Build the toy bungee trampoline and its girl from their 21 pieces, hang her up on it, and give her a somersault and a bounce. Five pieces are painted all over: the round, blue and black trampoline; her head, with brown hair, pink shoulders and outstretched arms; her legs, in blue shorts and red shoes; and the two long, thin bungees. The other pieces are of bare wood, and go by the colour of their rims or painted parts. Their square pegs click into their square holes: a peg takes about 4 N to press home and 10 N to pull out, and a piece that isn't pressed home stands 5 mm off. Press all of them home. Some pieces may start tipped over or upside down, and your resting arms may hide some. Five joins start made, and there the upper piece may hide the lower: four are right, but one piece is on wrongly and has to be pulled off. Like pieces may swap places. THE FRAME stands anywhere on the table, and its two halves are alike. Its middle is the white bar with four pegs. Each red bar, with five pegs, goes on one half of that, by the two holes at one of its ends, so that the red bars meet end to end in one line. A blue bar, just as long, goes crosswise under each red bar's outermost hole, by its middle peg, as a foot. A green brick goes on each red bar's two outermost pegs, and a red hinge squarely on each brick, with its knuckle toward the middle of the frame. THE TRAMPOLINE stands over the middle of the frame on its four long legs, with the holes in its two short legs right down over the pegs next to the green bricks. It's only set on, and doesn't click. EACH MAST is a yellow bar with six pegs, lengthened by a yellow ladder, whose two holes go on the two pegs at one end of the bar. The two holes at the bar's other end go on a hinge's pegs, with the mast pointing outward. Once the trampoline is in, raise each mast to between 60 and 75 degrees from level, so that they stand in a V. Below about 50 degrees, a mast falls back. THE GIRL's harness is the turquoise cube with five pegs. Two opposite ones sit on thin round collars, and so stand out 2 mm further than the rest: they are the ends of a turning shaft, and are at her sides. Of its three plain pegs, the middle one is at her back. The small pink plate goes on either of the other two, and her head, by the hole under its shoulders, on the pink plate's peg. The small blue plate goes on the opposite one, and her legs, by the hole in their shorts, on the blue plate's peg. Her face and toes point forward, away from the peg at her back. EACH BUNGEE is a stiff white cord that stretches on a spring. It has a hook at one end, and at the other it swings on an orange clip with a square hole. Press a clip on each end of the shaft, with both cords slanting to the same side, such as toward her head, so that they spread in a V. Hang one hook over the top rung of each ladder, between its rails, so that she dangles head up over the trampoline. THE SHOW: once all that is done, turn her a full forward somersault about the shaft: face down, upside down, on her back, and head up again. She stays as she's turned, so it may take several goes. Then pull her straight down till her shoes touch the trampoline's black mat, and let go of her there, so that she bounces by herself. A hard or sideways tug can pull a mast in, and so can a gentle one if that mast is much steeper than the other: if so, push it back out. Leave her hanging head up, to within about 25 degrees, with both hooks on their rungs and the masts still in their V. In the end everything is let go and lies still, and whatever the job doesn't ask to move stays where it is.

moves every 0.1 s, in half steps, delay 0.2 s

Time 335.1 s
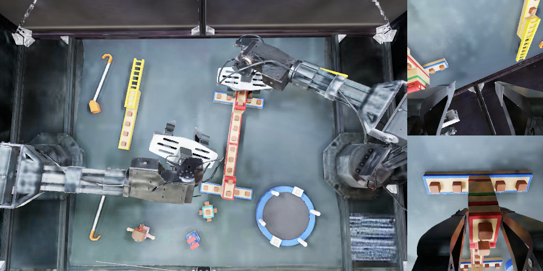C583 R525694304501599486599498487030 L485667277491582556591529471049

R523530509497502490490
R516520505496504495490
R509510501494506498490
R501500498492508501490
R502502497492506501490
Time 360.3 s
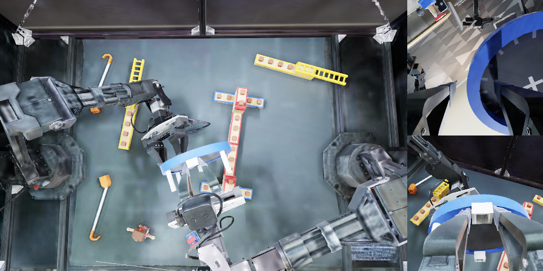C583 R492637256473537589594491533023 L479670250532488406424556467046

L499500494
L499500494
L500502493
L499502494
L499502494
L499502494
L500502493
L499502494
L499502494
L499502494
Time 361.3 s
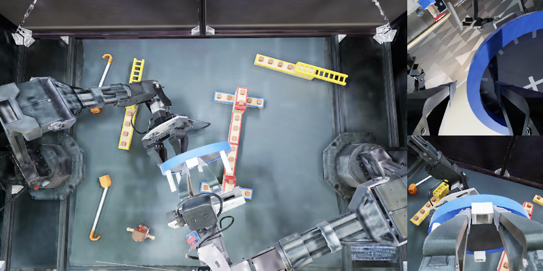C583 R492637256473537589594491533023 L479670249532488406424556467046

L499502494
L499502494
L501500496
L501500496
hold
L501502498500500500460
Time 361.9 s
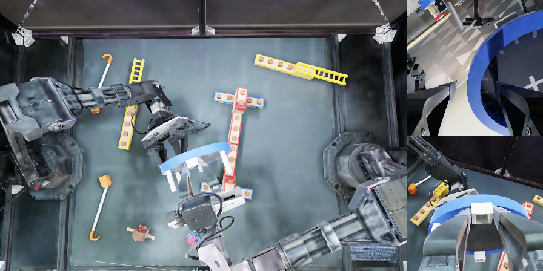C583 R492637256473537589594491533023 L479670249532488406424556467046

L500500497500500500460
L500500497500500500469
L500500500500500500485
L500500500500500500485
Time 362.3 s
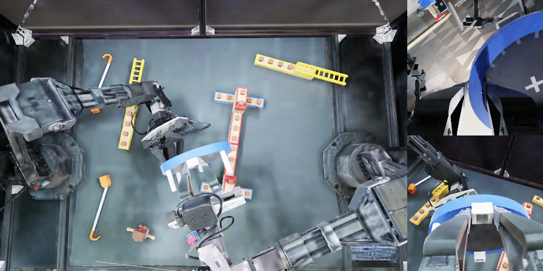C583 R492637256473537589594491533023 L479670249532489406424556467015

L500500500500500500485
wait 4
R500502500500500500520
R500502500500500500520
R500500500500500500516
hold
hold
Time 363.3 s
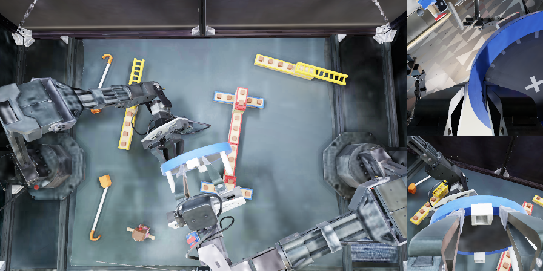C583 R492637256473537589594491533041 L479670248531489406424556468015

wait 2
R505494484
R508488471
R511486464
R508488461
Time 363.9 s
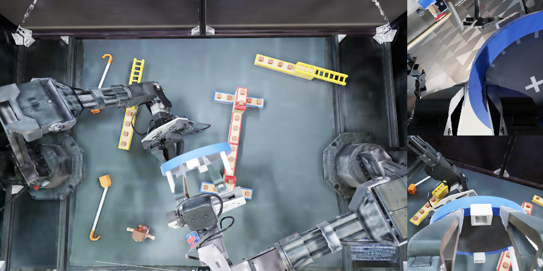C583 R492636255473537589594491532042 L479670248531489406424556468015

R506492468
R504496474
R504500478
R502502477
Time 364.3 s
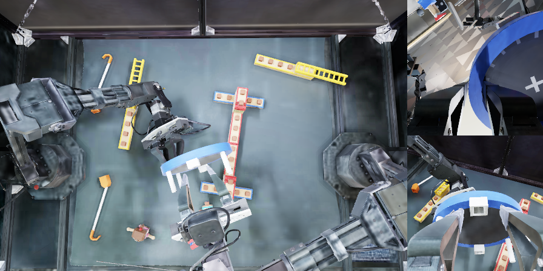C583 R494633251473537589594493532042 L479670248531489406424556468015

R502500477
R502500477
R501502481
R499506487
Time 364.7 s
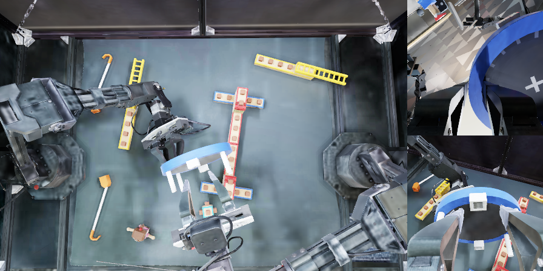C583 R495632248473537589594493532042 L479670248531489406424556468015

R497506493
R497506493
R497506493
R497506493
R497506493
R497506493
R497506493
R497506493
R497504493
R499502494
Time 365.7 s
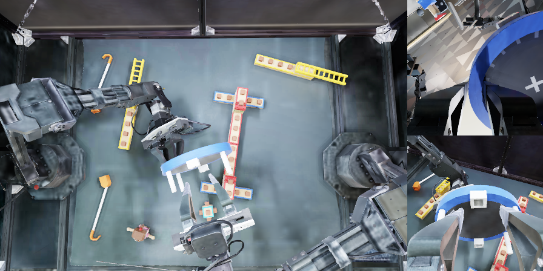C583 R495632247473537589594492532042 L479670248531489406424556468015

R501504496
R500504497
hold
R500504497
R500504497
R500504497
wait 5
L504490522511500498490
L507480545522500496490
L513484561534500495490
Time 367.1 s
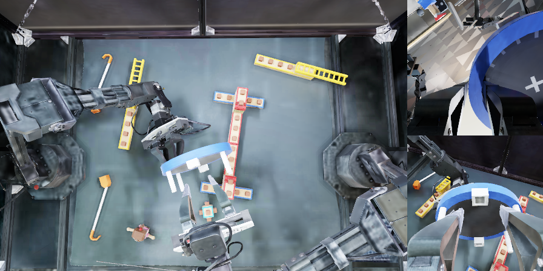C583 R495633246473537589594491533042 L479670249531489406424556468015

L513494567541502495490
L511504560544504497490
L510508557544504497490
L509508556544504500490
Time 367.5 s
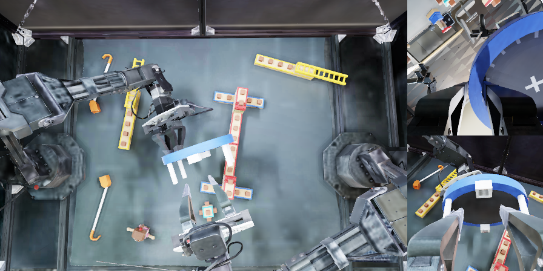C583 R495633246473537589594491533042 L480669258530507405425563481015

L507508555544502500490
L507506555544500500490
L507506555546500501490
L508506557546500501490
